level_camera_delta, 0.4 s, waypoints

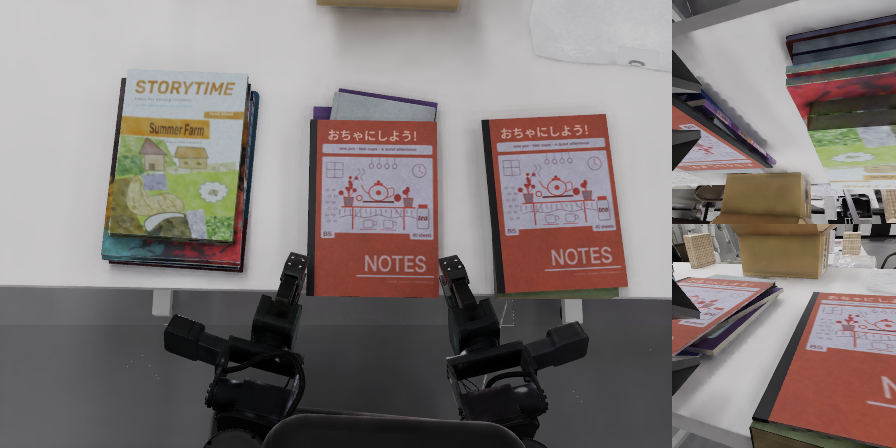R 155 1092 176, -20 50 84, 13 87 -48, 29. L -54 1093 180, 23 50 84, 13 -87 48, 29. Camera 1152, 0 98 22, 100 0 0

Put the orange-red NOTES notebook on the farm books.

R509481527500496501499 L491507491522501493499
